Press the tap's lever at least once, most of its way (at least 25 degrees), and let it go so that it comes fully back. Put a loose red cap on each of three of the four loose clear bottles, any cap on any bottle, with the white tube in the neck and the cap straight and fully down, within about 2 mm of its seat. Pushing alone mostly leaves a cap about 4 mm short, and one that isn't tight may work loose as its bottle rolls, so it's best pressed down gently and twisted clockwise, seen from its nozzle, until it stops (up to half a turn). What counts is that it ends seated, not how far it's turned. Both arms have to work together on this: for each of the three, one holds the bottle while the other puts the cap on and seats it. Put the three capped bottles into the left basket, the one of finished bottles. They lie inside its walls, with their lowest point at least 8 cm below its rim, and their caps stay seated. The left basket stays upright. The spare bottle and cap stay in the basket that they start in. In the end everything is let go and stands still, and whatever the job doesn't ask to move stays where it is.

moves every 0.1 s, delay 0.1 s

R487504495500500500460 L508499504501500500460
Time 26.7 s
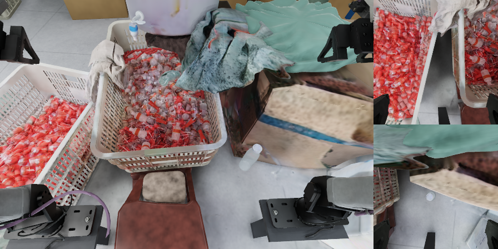C556 R590568344496588547600502504090 L408569337500589546600499501090

R475507490500500500460 L515499509502501500460
R464510483500500500460 L522498513503502500460
R463507479501502500480 L523498515504500499460
R465506479502505500488 L522499516505499499460
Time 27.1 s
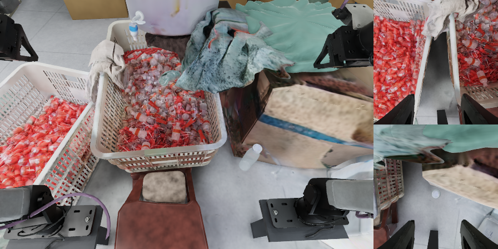C556 R579571340494589546599502510032 L415568339503587549600499495023

R478504486501506500500 L514500512504498499477
R480506486501507500500 L514500513504498499500
R478508485501508500500 L515499514505498499500
R469511480500506500500 L521499516505499499500
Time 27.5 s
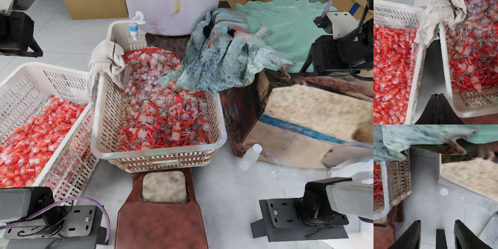C556 R569573335494589546600502510031 L422567343505585553600499493000

R479506485501506501500 L515500513504498499500
R482507487502508500500 L515499514504498500500
R480509486502508499500 L516500516505498500500
R470512482502505499500 L521500518505499500500
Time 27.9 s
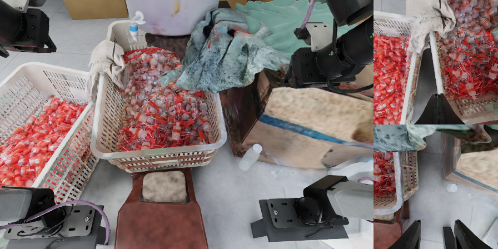C556 R559576329493589546599502511031 L428567346506582556600499491000

R480508488502506499500 L514500515504498499500
R482510491503506495500 L514499516505498499500
R479513492503504491500 L516498516506498499500
R471518488503500488500 L522499518506500499500
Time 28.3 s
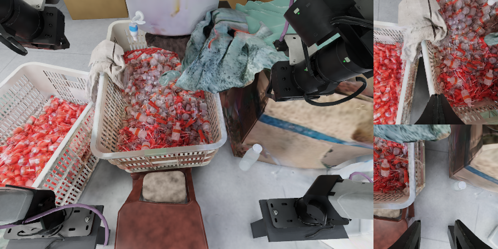C556 R548579324494588547599500513031 L434566350508580560599498489000

R483514492503501490500 L516500515505499499500
R486515494503502490500 L514500517505499500500
R484516495502502489500 L516499517506499500500
R475521492501500487500 L521498520507500500500
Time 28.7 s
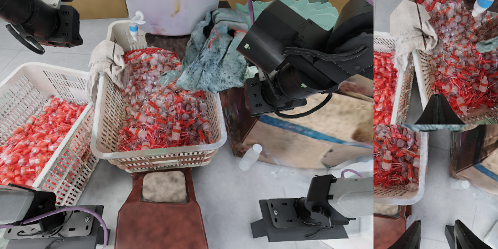C556 R539584321500588547598491517031 L440566354510577563599499486000

R482516494501500489500 L516498516505499499500
R483514498501501491500 L515498517506499499500
R481513500501501491500 L516497518507499499500
R475519500500500489500 L521496520508500499500
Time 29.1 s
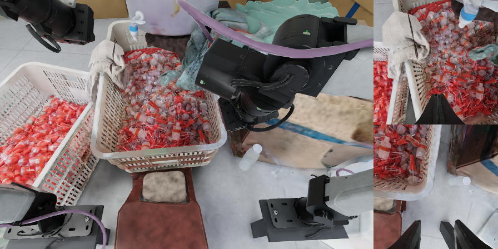C556 R530592319508589544596481521031 L447566358512573567599499483000

R481516499500500491500 L516498517506500499500
R484518503498501492500 L516499518506500499500
R484519507497501492500 L517498519507500499500
R478526509495501491500 L522497521508501499500
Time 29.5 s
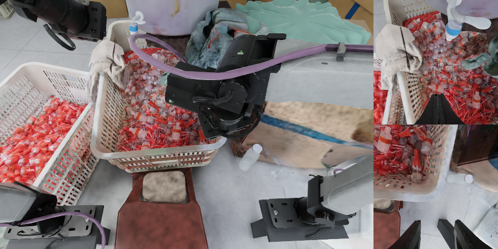C556 R522600319516590541593473523031 L453565362515569570598499480000

R484522506496500492500 L517498517506500499500
R488524507494501493500 L516497518507500499500
R490525511492501493500 L517495520508500499500
R487531515490502492500 L521494523510501499500
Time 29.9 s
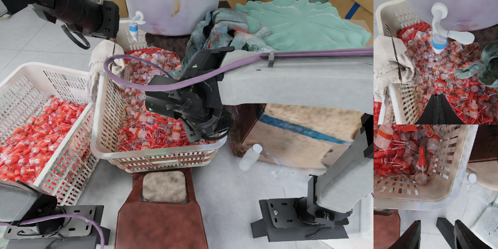C556 R516609321523590537592467524031 L458565366517565574597500478000

R492526511491501492500 L517496519508501499500
R496527511491501492500 L515495519508501499500
R497526513490501493500 L514493520508502500500
R497532519488502492500 L516494523508502500500
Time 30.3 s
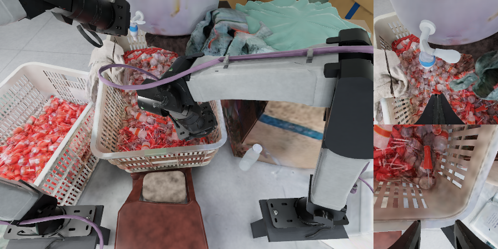C556 R513619327529591529590464524031 L464564371520561577597500476000

R500527514490501493500 L513495519507502501500
R503527513489501493500 L511490519507501500500
R504526514489501493500 L510484519508501499500
R502527517489501493500 L510483520508500498500
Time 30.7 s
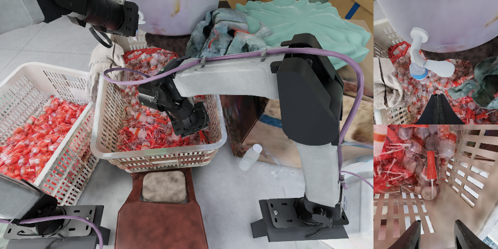C556 R511629333533592520589463524031 L467566375521559578596501474000

R507525514489501492500 L509485518507500498500
R511521509490501492500 L507487515506500499500
R510515506491500493500 L506487512506500499500
R510512504492500493500 L505487511506500499500
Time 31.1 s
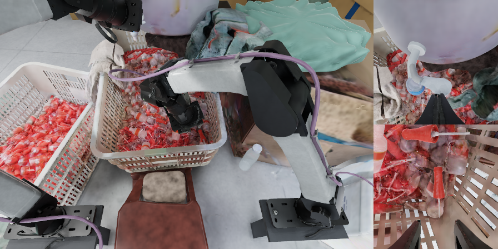C556 R510637340536592514589462524031 L469565379522556580596500474000

R511511502492500493500 L505488510505500499500
R512509500492500493500 L505489510505500499500
R512508499492500493500 L504490509504500499500
R512507498493500494500 L504490509504500500500
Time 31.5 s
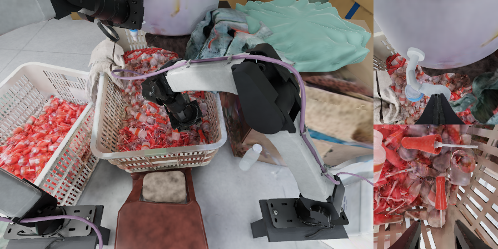C556 R510641343537592511589461525031 L469564380522555581596500474000

R512507498493500494500 L504490508504500500500
R512507498493500494500 L504490509504500499500
R511506498494500494500 L504491507504500499500
R511504496494500494500 L503491507504500500500
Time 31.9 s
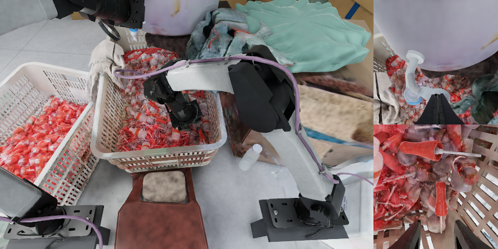C556 R511643345537592509589462525031 L470564381522554581596500474000

R511501493494500494500 L503490506504500500500
R510500493495500494500 L503491506503500500500
R511500493495500494500 L503491506503500500500
R511501493495499494500 L503491506503500500500
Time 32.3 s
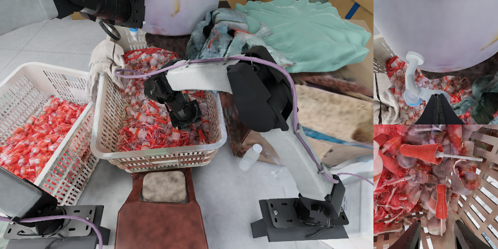C556 R511643345538592509589461525031 L470564382522554581596500473000

R510501493495500495500 L502494504
R508500495496500496500 L501496502
R505499497498500498500 L501498501
R502499499
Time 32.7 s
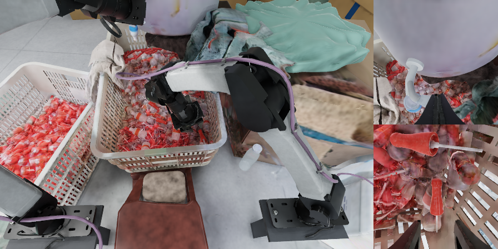C556 R513643343542591505587458527031 L470562382522552582596501473000

hold
hold
hold
R505513498 L499511498497500501500
R511526496501500501500 L498522497494500502500
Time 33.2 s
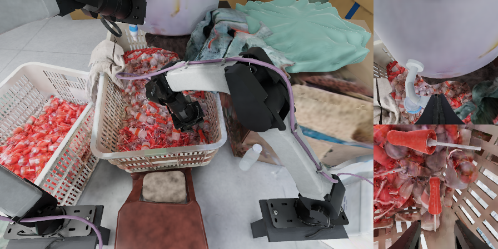C556 R514644343542590505587458527031 L470562383522552583596501474000

R516536497 L497532494492500504500
R512534502504500503500 L496539492490500505500
R501522509506500506500 L496537492490500504500
R497517511506499506500 L496535491491500504500
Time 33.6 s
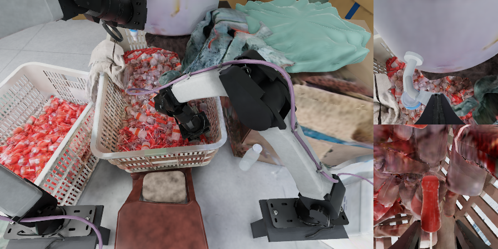C556 R521655339545589501585456528031 L470567382521555581596502474000

R497513510506499505500 L495537489490500505500
R500513509505499504500 L494542487488500505500
R502510507504500502500 L494543485487500506500
R502506507503500501500 L493545483486500506500
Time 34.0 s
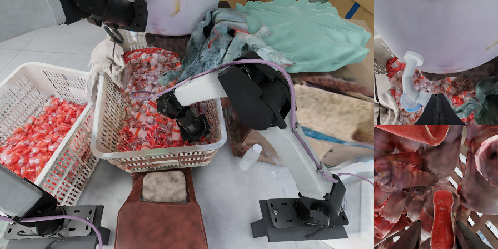C556 R520658341542591504587459528031 L470567383521554582597502474000

R503503506 L493547482485500506500
R503503505 L493548482484501507500
R503503505 L492551481483501507500
R503503505 L492554480482501507500
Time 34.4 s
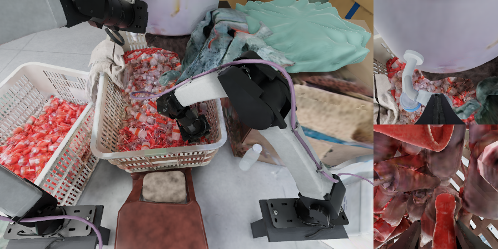C556 R520659341542591504587459528031 L470568383521553582597502475000

R503503505 L491556479482501508500
R503502504 L491556479481501508500
R503502504 L492555480482501508500
R502501504 L492554480481501508500
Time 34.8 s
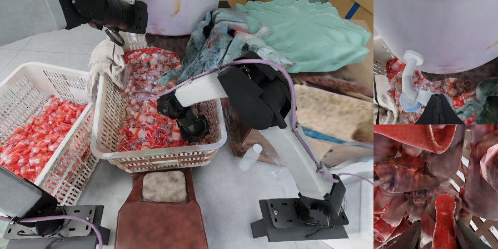C556 R520659341541591504587459528031 L470568383521552583597502475000

R502501504 L492554480481501508500
R503501504 L492554480481501508500
R502501504 L492554480481501508500
R503501504 L492554480481501508500
R503501504 L492554480481501508500
R503501504 L491555479480501508500
R503501504 L490556477479501509500
R502500504 L490557476478501509500
R503501504 L489558474477501510500
R502501504 L489558475478501510500
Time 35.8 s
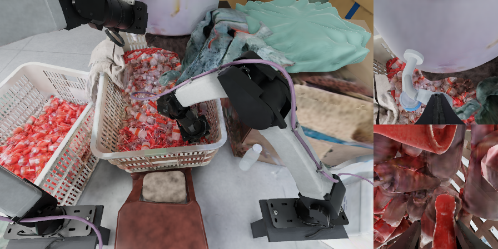C556 R520659341541591504587459528031 L470568383521553583597502475000

R502501504 L489558475478501509500
R503501504 L490557476478501509500
R502501504 L490557476478501509500
R503501504 L490556476479501509500
